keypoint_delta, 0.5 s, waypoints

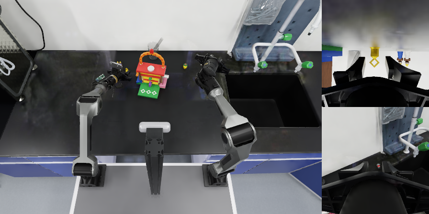R 269 697 666, 39 41 83, 88 10 -47, 30. L -217 1005 847, 38 42 82, -91 3 41, 40. Camera 1038, 2 87 50, 100 -2 0

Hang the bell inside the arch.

R500500500496499502504500498 L511519513506500497497502499
